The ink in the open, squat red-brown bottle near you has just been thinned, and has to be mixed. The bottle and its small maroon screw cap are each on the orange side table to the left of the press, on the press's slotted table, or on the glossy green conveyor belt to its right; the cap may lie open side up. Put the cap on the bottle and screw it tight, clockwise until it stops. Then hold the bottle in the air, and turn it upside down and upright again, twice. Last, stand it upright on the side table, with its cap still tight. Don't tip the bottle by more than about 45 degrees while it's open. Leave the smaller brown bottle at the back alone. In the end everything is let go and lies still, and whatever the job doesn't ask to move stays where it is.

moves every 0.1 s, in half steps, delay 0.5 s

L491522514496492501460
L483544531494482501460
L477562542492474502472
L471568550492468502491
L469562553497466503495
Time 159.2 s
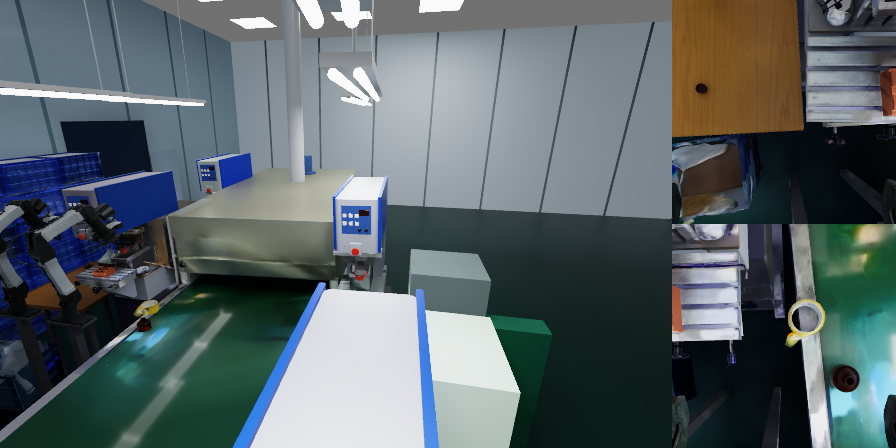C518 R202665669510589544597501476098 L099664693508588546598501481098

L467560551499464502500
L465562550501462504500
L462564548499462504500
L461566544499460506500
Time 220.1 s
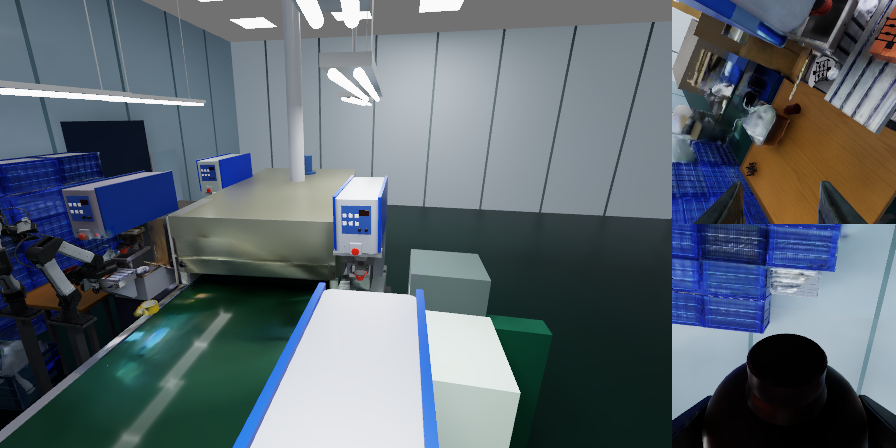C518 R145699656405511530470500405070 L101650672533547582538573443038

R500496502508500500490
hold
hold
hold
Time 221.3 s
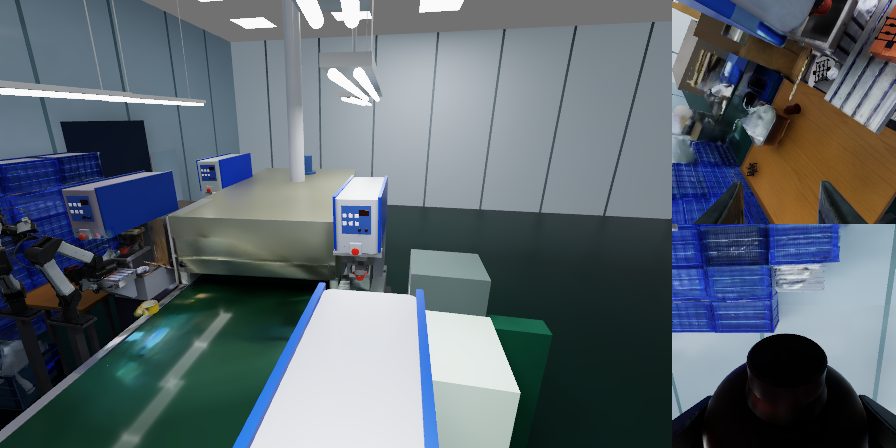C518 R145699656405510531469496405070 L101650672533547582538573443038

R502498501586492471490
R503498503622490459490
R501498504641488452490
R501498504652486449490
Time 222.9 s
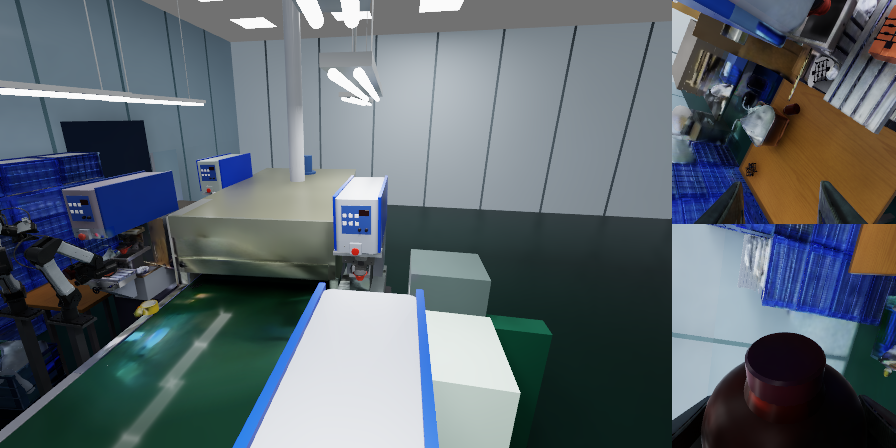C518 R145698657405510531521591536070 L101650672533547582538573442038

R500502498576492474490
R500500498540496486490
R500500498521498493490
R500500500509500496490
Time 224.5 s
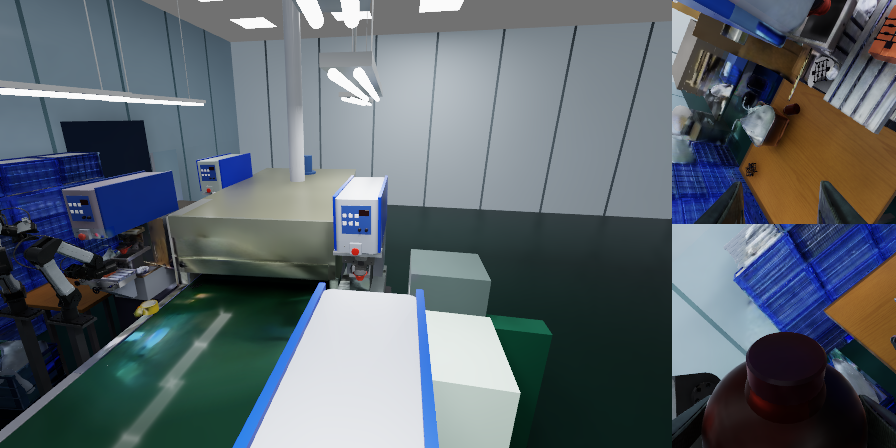C518 R145698657405510531527575560070 L101650672533547582538573442038

R500502502340516553490
R500502502340516553490
R500502502340516553490
R500502500342516552490
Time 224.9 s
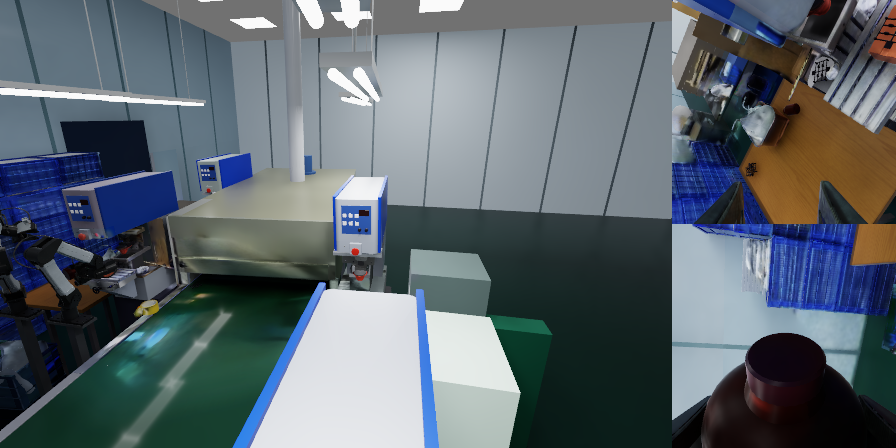C518 R145698657405510531507599489070 L101650672533547582538573442038

R500502500342516552490
R500502502384512538490
R500502502427508523490
R500502500462504511490
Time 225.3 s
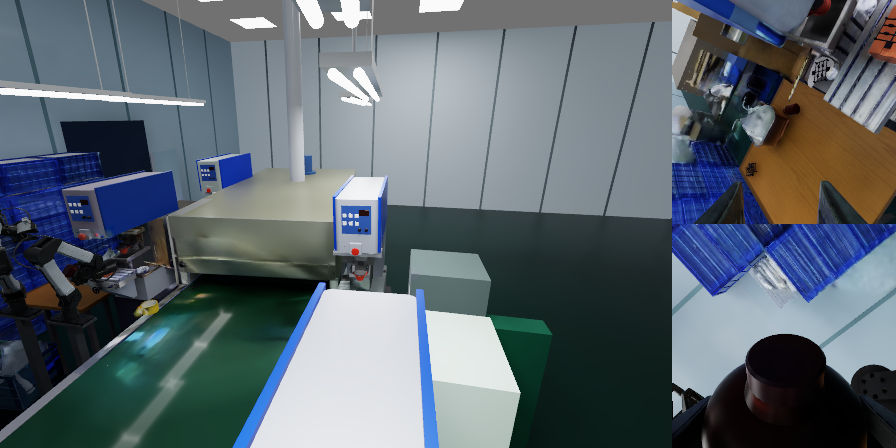C518 R145698657405510531482563425070 L101650672533547582538573442038

R500502500481502505490
R500502498488500503490
R500502498492500502490
R500502498538496487490
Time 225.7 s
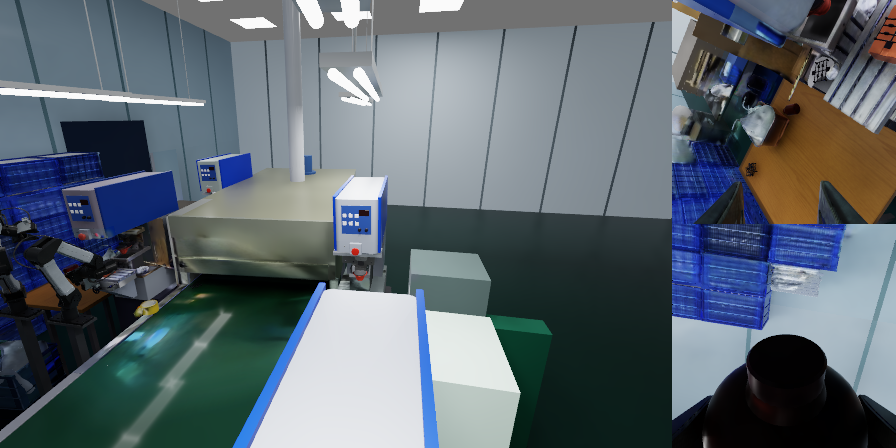C518 R145699657405510531469505405070 L101650672533547582538573442038

R500502500584492472490
R500502502622488459490
R500502500643486452490
R500502500654484449490
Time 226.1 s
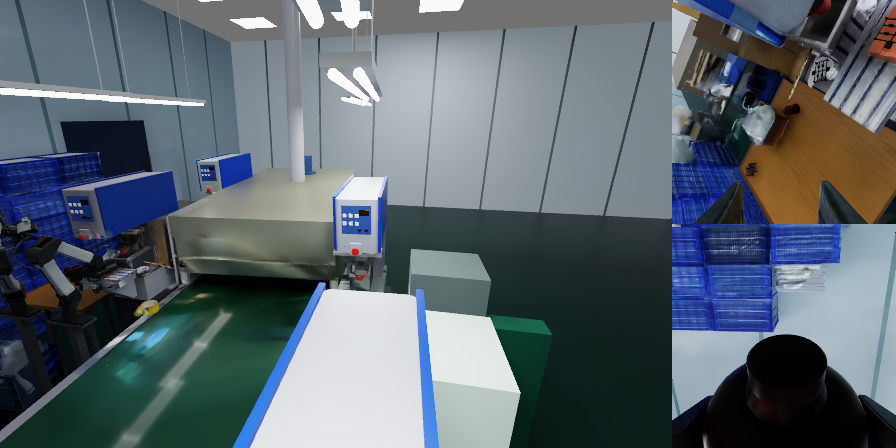C518 R145699657405510531469497405070 L101650672533547582538573442038

R500502498660484446490
R500502498662484445490
R500502500664484445490
R500502500666484444490
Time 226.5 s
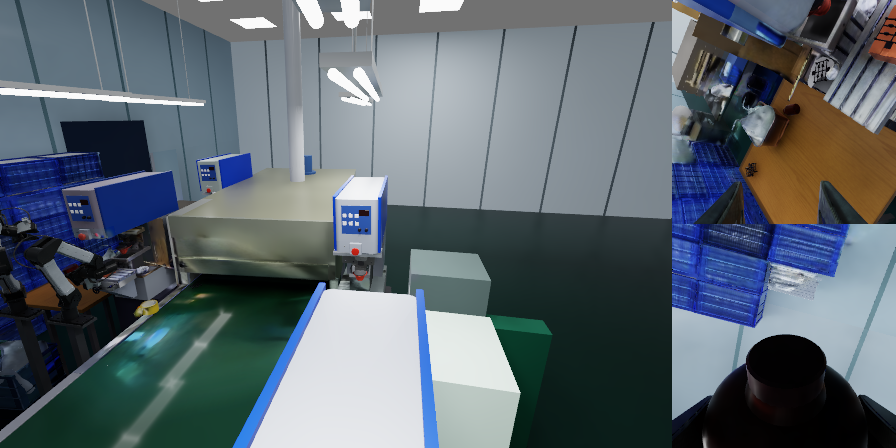C518 R145699657405510531475539412070 L101650672533547582538573442038

R500504498666484444490
R500504498666484444490
R500504498666482444490
R500504498668482444490
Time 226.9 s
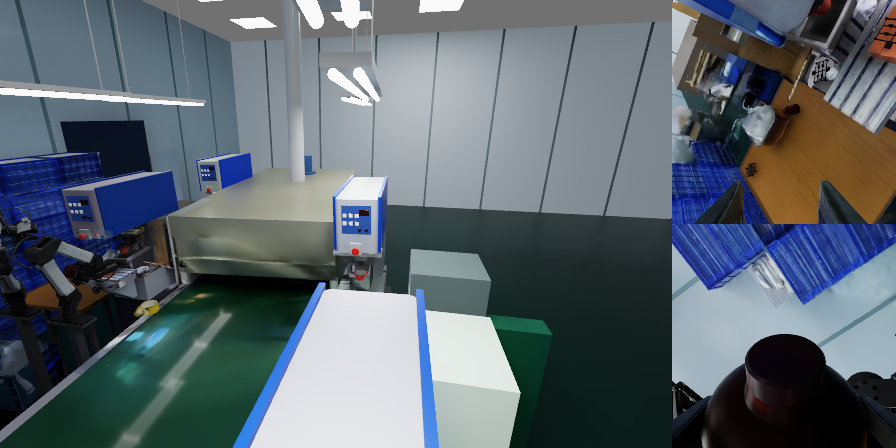C518 R145698657405510531496592461070 L101650672533547582538573442038

R500502500666482444490
R500502502668484444490
R500502502666484444490
R500500502624488458490
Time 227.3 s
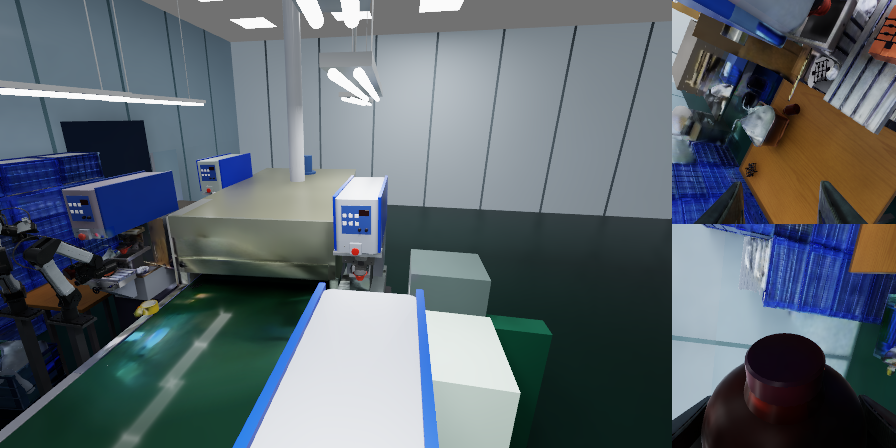C518 R145698657405510531521592534070 L101650672533547582538573442038

R500502500580492473490
R500502498544494485490
R500502498525496492490
R500502500513498495490
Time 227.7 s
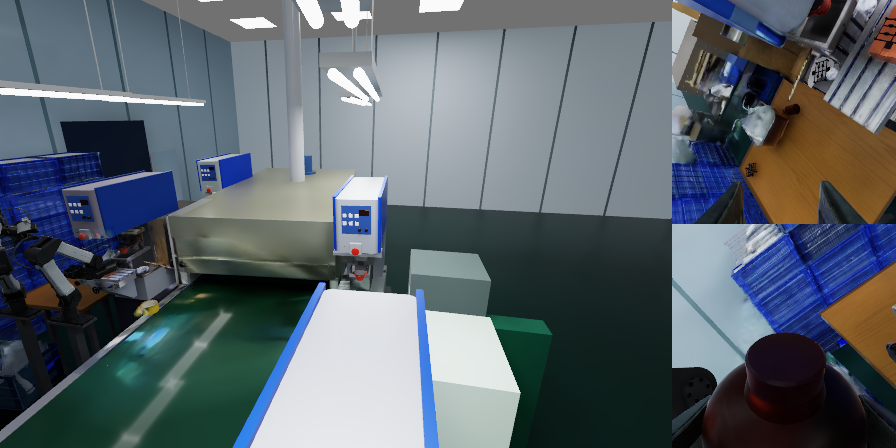C518 R145698657405510531532536587070 L101650672533547582538573442038

R480510494505486486490
R458522489497474480490
R441536487493466469490
R438548488489466462490
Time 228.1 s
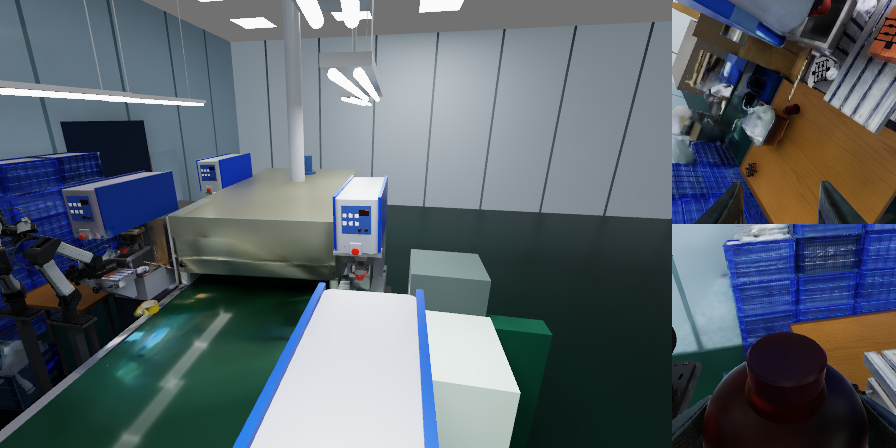C518 R145698657405510531531505595070 L101650672533547582538573442037

R438552500491472455490
R439552512494478450490
R437550527499486451490
R438550542503494450490
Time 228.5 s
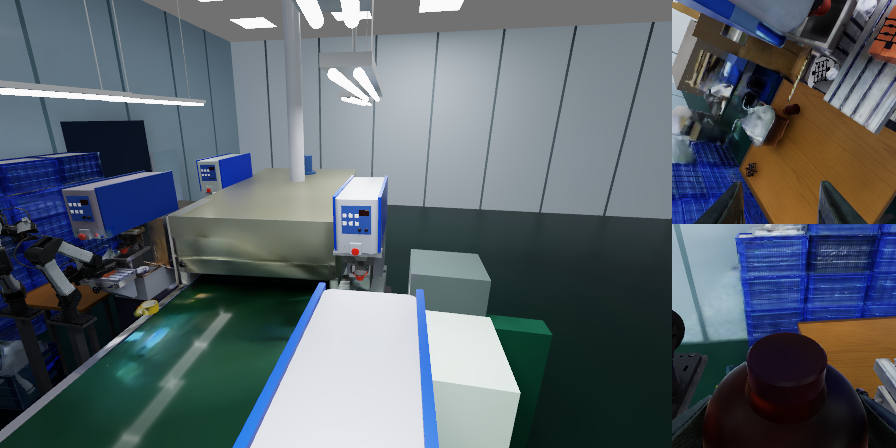C518 R140699654403514519520502598070 L101650672533547582538573442037

R437546556506504455490
R438540568511510458490
R436530577514518466490
R434522586520522471490
